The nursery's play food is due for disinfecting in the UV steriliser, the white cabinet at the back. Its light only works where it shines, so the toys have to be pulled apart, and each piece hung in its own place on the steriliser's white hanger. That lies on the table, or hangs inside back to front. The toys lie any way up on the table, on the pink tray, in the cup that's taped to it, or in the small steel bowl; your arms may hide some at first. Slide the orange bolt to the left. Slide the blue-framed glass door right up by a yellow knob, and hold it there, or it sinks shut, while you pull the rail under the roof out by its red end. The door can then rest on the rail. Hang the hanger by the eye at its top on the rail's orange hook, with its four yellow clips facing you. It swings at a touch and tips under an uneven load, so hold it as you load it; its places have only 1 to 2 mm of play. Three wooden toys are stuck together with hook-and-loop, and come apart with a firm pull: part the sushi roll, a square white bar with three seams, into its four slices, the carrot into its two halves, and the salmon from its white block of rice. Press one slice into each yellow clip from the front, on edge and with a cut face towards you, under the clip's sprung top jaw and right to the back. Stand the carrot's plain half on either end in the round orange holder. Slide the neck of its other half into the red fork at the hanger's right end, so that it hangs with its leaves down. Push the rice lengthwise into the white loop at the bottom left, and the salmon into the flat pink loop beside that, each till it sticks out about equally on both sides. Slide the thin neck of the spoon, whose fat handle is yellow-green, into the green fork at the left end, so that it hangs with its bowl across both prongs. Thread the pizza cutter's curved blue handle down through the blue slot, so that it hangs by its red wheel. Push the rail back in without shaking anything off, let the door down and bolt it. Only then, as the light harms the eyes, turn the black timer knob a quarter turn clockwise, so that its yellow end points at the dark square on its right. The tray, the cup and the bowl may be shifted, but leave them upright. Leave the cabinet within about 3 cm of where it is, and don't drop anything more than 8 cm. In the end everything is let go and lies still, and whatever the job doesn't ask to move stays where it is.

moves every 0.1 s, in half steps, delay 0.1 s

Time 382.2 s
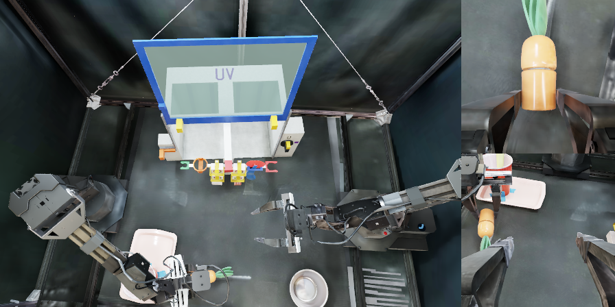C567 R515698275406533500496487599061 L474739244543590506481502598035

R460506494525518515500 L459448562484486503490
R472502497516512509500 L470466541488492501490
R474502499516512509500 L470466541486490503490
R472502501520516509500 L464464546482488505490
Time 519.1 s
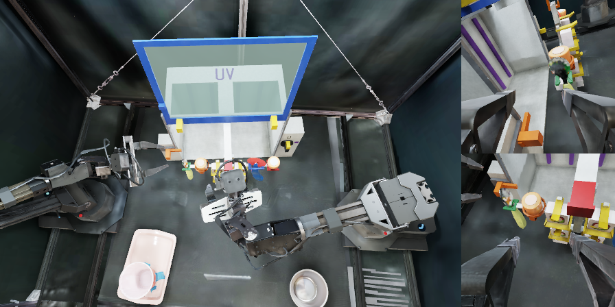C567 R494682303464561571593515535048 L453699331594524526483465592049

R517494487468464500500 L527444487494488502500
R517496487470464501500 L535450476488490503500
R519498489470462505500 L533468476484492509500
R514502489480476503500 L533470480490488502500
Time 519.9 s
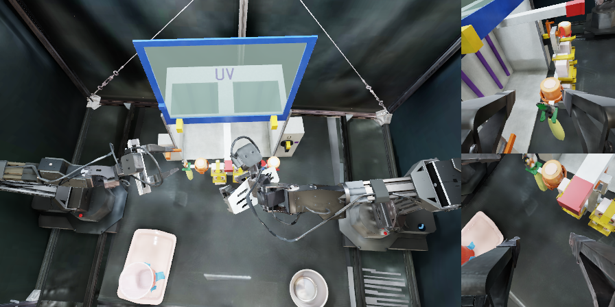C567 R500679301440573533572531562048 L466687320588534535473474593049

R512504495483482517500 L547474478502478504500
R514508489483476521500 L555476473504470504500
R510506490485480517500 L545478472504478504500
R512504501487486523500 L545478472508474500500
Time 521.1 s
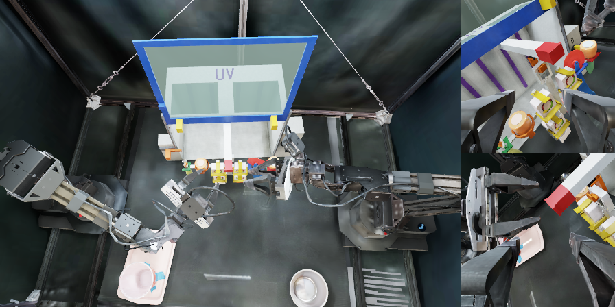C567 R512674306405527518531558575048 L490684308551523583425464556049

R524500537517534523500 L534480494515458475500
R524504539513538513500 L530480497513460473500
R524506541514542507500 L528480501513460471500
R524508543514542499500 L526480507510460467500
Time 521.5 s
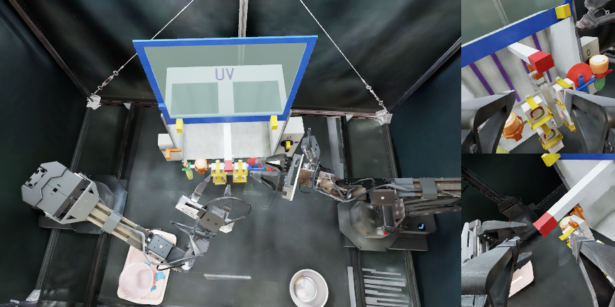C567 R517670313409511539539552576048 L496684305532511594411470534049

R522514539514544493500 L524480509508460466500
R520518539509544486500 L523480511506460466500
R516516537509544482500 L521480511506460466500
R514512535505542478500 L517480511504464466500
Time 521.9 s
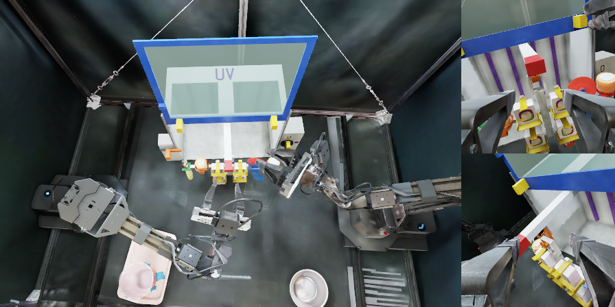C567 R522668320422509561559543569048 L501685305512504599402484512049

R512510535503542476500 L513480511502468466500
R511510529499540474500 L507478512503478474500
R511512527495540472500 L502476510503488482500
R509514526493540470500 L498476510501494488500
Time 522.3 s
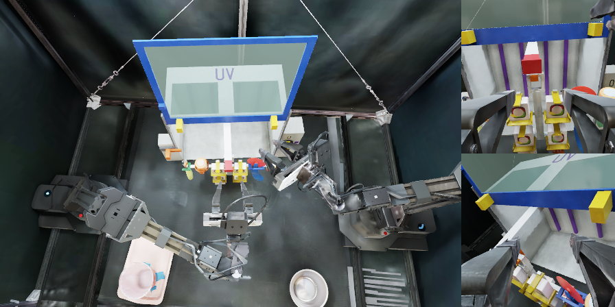C567 R525667326441516579579532553048 L503686305499502600400496499049

R509512526491540470500 L496476510502496492500
R509514524486538469500 L496474510502496492500
R509514522484536469500 L496476510502496492500
R509514522483534471500 L496474510502498492500
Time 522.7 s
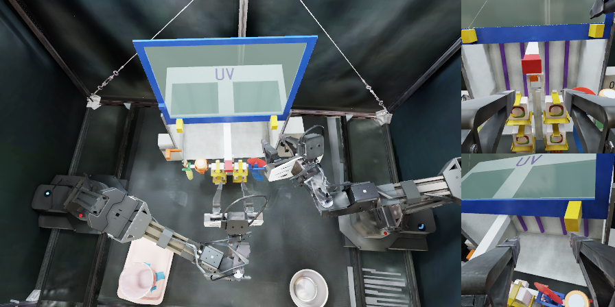C567 R528666331463529588592520532048 L503686305499502600400497499049

R509516522481532475500 L497474512502496492500
R507514516485526481500 L496476510500498494500
R503516512485522483500 L497476512502498494500
R500516510485518483500 L497476512502498492500
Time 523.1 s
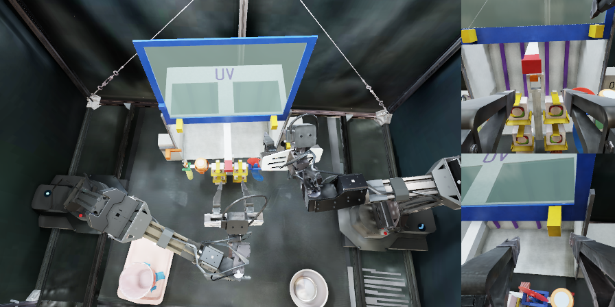C567 R531665335481539590598512516048 L503686305498502600400497499049

R503514514483520481500 L496476510502498492500
R500516510487514485500 L497476512502496494500
R498516506489512488500 L497476512502496494500
R496516504489510488500 L497476512502498494500
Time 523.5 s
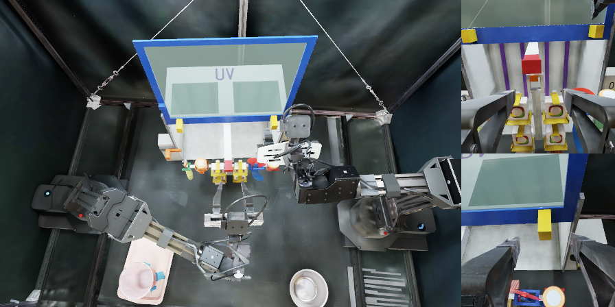C567 R532665337491547588600506507048 L503686305498502600400497499049

R496516502492508490500 L496476510502498494500
R494516502496504494500 L495476512502498494500
R492516498 L496476510500498494500
R492516498 L496476510500498494500
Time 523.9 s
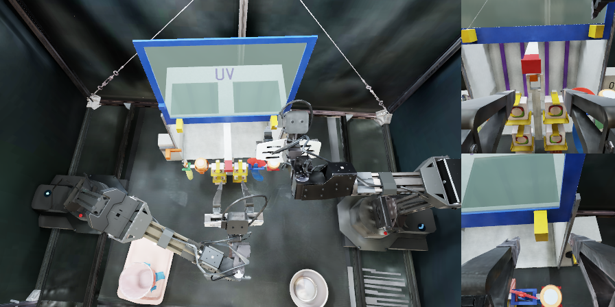C567 R533665337495549587600504504048 L503686305498502600400497498049

R490516498 L494476510502498494500
R490514496 L494476510502498494500
R490516496 L494476510502498494500
R490516498 L494474510500496494500
R490516498 L495476512502496494500
R490516496 L497476512502498494500
R490518496 L496476510500498494500
R490516498 L494474510502498494500
R490516496 L496476510502498494500
R492514498 L496476510502498494500
R492516498 L496476510502498494500
R492516498 L495474512502498494500
R492516498 L494476510500498494500
R492516498 L496476510502498492500
R490516498 L496476510502498494500
R492516498 L494474510502498494500
R492512496 L495474512502498494500
R494512498 L497476512502498494500
R494512498 L494476510502498494500
R494510496 L494476510502496494500
R494510498 L495476512502496494500
R494512498 L496476510502498494500
R494512498 L496476510500498494500
R492510498 L497476512502498494500
R494510498 L496476510502498494500
R494512498 L496476510502498494500
R494510498 L493476512502502498513
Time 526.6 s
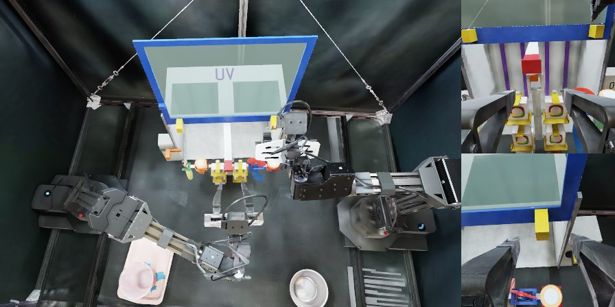C567 R533666337495549587600503504048 L503686305498502600400497498049

R494510498 L491478514502508502513
R494510498 L483474523504518510508
R494510498 L479470525505526516500
R492514494 L473468525503534518500
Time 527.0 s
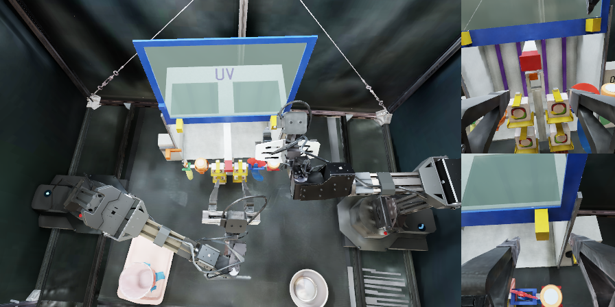C567 R533666337495549587600503504048 L502687307505500600401489505061

R492516490 L471470523501538518500
R488536469500502496496 L471474521497536516500
R484554449502502496500 L471476521497534514500
R483556445504500494500 L477476519496526510500
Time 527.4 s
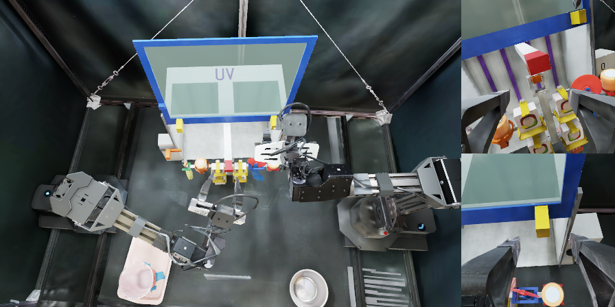C567 R532669334496549587600504502045 L497687311528504596408474529061

R481560445504498494500 L477476517496524506500
R481566447506500494500 L477478517494524506500
R479574443506500494500 L475478519492526506500
R486558457504500492500 L483478515496518502500
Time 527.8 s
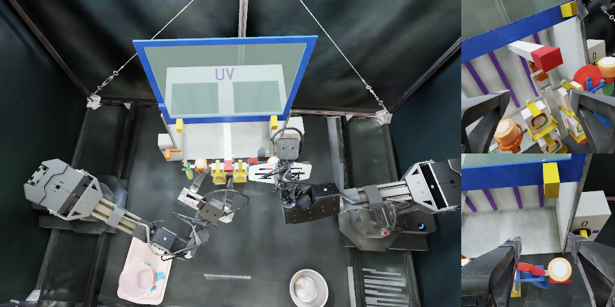C567 R528678325496547588600504502045 L494688313542511590415469543061

R486560459504500492500 L481480515494518500500
R482568459506500494500 L479482517492520502500
R478580451506500494500 L475482519490524502500
R484562461504500494500 L481480519494516500500
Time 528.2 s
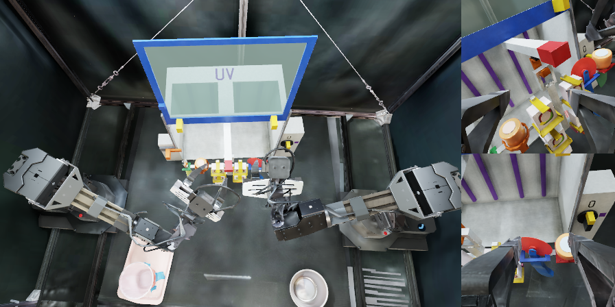C567 R525687319497545589600503502045 L491688314552518583423468555061

R484562467504500494500 L479482521494516500500
R482572469506502494500 L475484521492518500500
R474582463506502496500 L471486523488522501500
R482560469504500496500 L479484521492514498500
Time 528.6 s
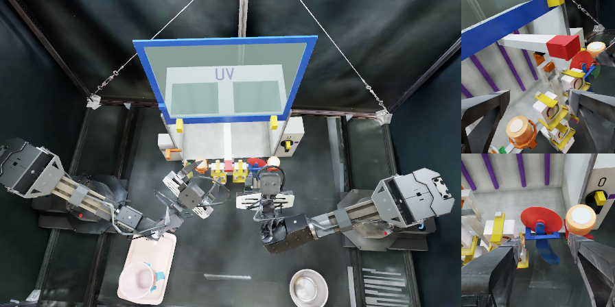C567 R522698314498542591600502501045 L487687316561524575431470566061

R479558473504500496500 L477488521492516498500
R473566475504500498500 L473490521490518500500
R467580474506500498500 L469488524488522499500
R475560479 L477490521492514498500
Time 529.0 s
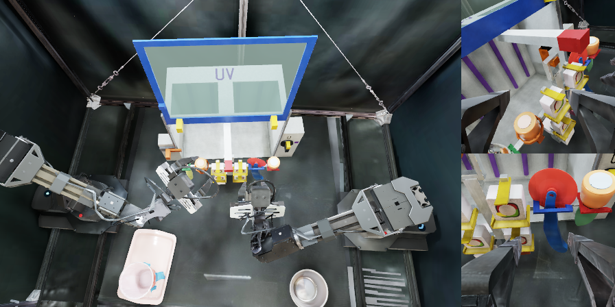C567 R517708310499540592600501501045 L483687318569530566440474575061

R475560483504500498500 L475494519492516498500
R471566485504502498500 L471496517492520498500
R465578488506502498500 L467496522488522497500
R475558489 L475496519492514498500
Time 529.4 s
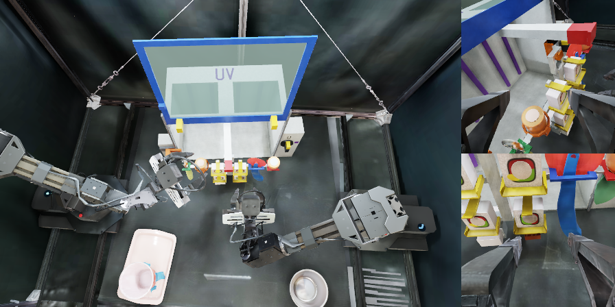C567 R512718309500537593600500501045 L479687320576534555449480584061

R478554501 L467500522492518496500
R474558509502500500500 L455506520490528496500
R483550519 L447510521490532492500
R493534528 L447516521492530492500
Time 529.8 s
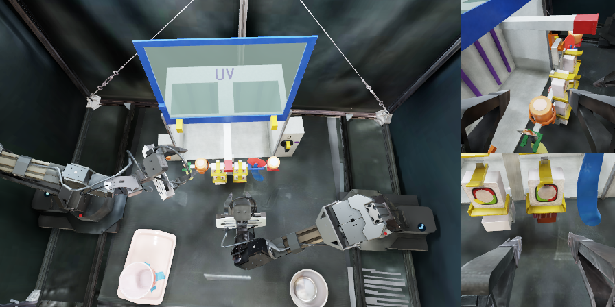C567 R508727309498536593600499502045 L472688323584536540462486592061

R501518524 L453524514496528492500
R505512514 L458532510498528490500
R506508506 L462540504496526498500
R506508504 L478534501502516496500
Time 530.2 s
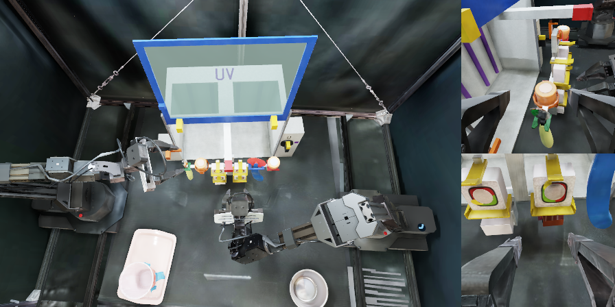C567 R507728312499536593600500501045 L465693324591533524478491597061

R508508502 L482538501500514492500
R508508500 L490528500496506490500
R508508500 L490532504489504486500
R508508500 L492536504487504489500
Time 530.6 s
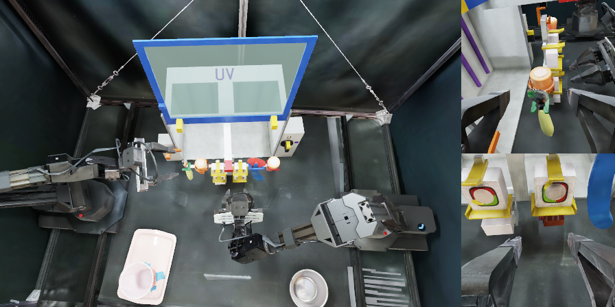C567 R507728312498536593600500502045 L462698323594530516486489598061

R508508500 L494536500488504493500
R508508502 L494532500492504496500
R508508500 L496524498494504498500
R508508502 L498520502494502498500
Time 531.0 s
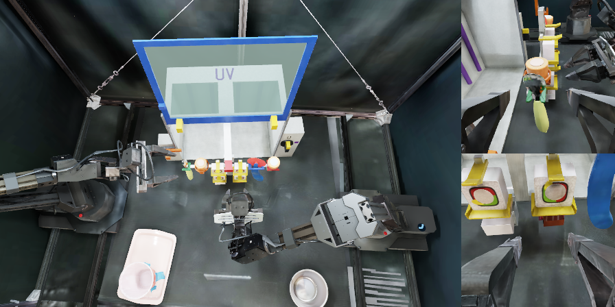C567 R507728312498536593600500502045 L461703323596527512489494599061

R508508500 L498518502
R508508500 L498522500494502498500
R508508500 L498522500494502498500
R508508500 L498520502494502498500
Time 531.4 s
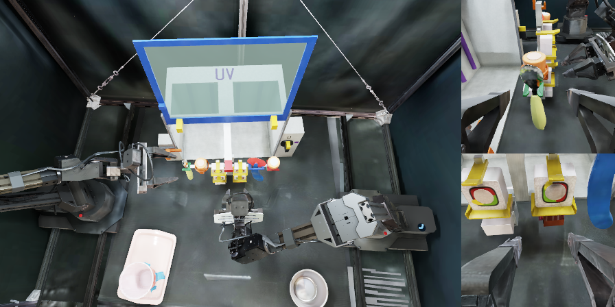C567 R507728312498536593600500502045 L461706322596526509492497600061

R508508500 L498514504
R508508500 L498508502
R508506502 L498504502
R506504502 L496506502
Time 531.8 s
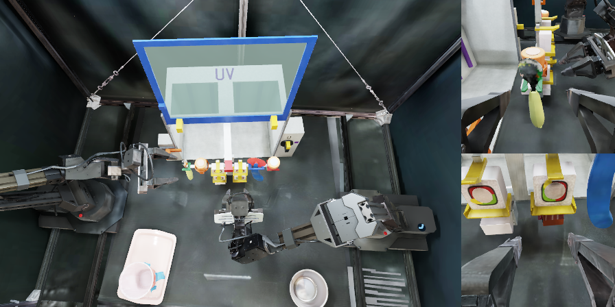C567 R507729312499536593600500501045 L461707322596526508492498600061

R506504502 L498504502
R504504500 L498504502
R504504500 L498502502
R506504500 L498504502
R504502500 L498504504
L498502504
L498504504
R504502500 L498502502
hold
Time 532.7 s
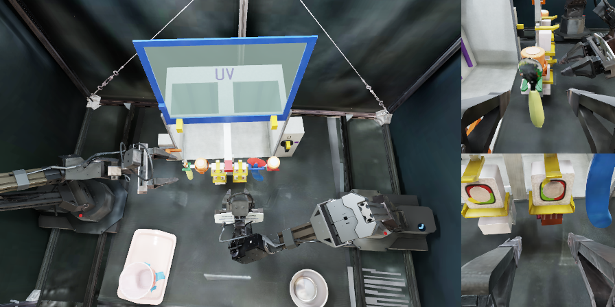C567 R508729312500536593600500501045 L461707322596526508492498600061

L498504502
L498504504
L498504504
L498504502
L498504502
L498504502
L498504504
L498504504
L498504502
L498504502
L498502502
hold
L498504504
hold
L498504502
L498504502
L498504502
L498504504
hold
L498504502
hold
L508506504
L516508505
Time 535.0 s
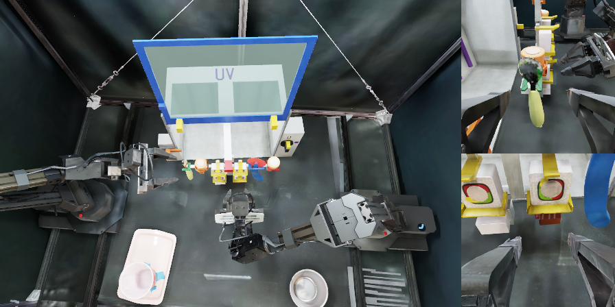C567 R508729312500536593600499501045 L461707323596526508492498600061

L534510506498498498500
L551506510
L561508509496498496500
L563506511496498496500
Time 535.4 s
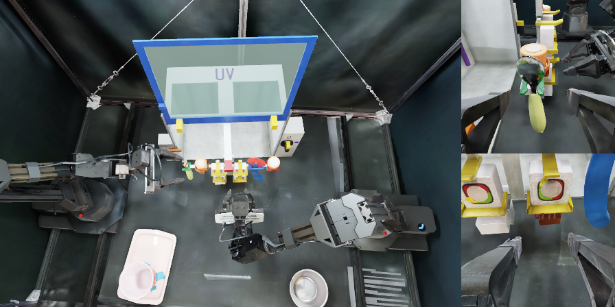C567 R508729312500536593600499501045 L468711323596527508492499600061

R502500502 L561508513496496496500
L557506511496496494500
R502500502502500500500 L544500508
R502500504 L536500506
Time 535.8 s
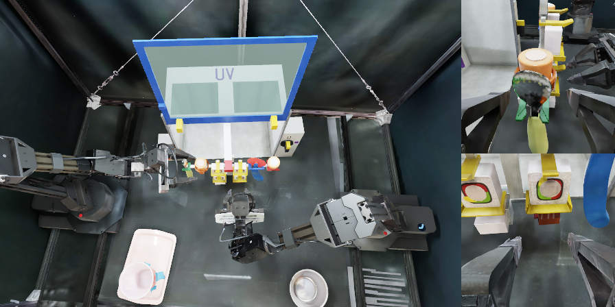C567 R508730312500536593600499501045 L477713325596526509490501600061

R504500508504500500500 L532498508
R504502508 L530498507
R504502508 L520494505
R504504508 L514492503
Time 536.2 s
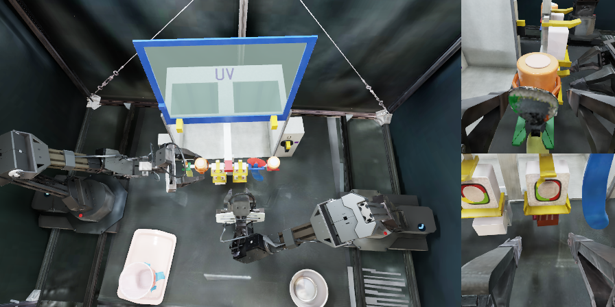C567 R509730313500534594600499501045 L481714325596526509490502599061

R505504512504500500500 L510492504
R503506516 L508492502
R503506518 L506492502
R501506514 L504490502502500496460
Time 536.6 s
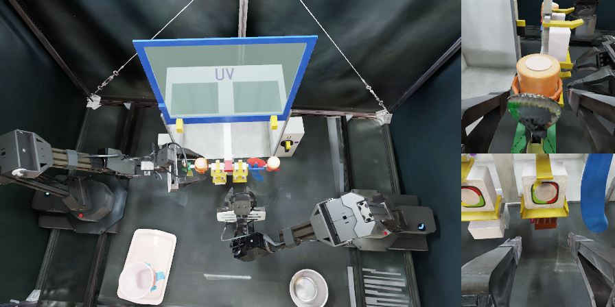C567 R510730315500533594600499501045 L482715326596526510490502599061

R501506512 L502492500500500498460
R500506508 L504492502500500498460
R500504506 L504492502502500498460
R500502504 L504492500502500496460
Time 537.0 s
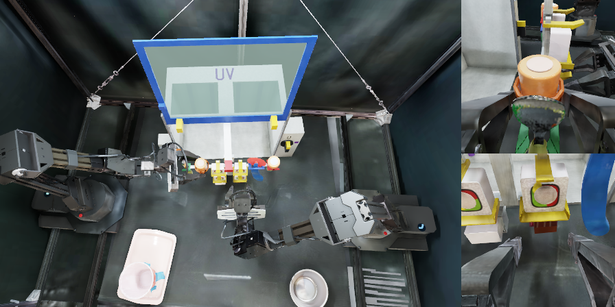C567 R510731316500533594600499501045 L482714326596526510489502599044

R500502504 L504492502500500498460
R500502504 L502494500
L502492500
L502492502
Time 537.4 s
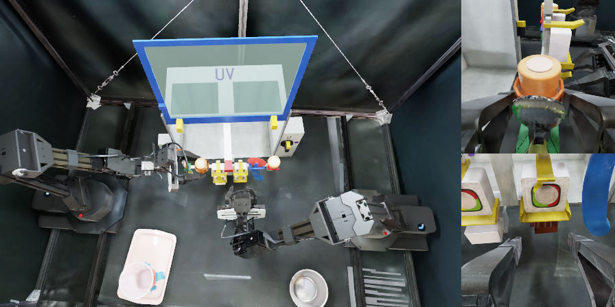C567 R510731316500533594600499501045 L482714326596526510489502599044

L502494502
L504492502
L504492502
L504492502
L502492500
L502492500
L502492502
L502492502
L502492502
L502492502
L502494502
L502492500
L502492500
L502494502
L502494502
L502492502
L502494502
L502494502
L502494502
L502494502
L502494500
L502494502
L502494502
L502492502
L502492502
L502494502
R498500502 L502492502
R500502508 L502492502
R503504516 L502494502
R503508522 L502494502
R503508522 L502494502
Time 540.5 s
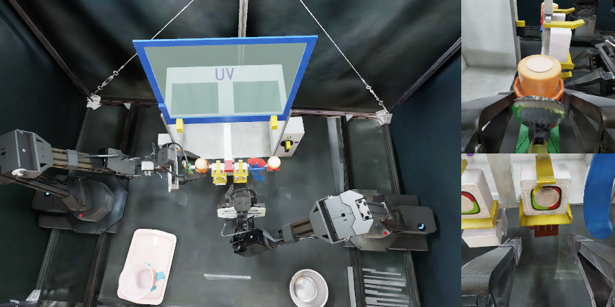C567 R510732319500533594600499501045 L482714326596526509490502599045

R503506520498498500500 L502494502
R501504512 L502494502
R500502506 L502494502
R498496502500500500460 L502494502
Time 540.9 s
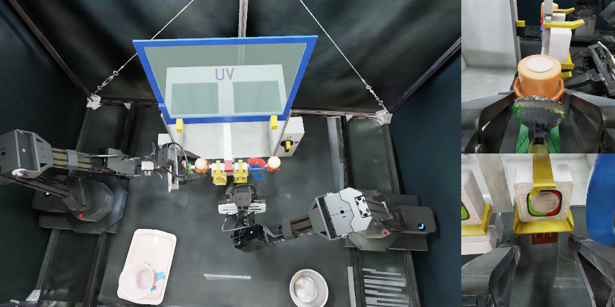C567 R510733321500534594600498501045 L482714326596526509490502599045

R500496500500500500460 L502494502
R498494500500500502469 L502494502
R498494500500500500476 L502494502
R498496500500500500476 L502494502
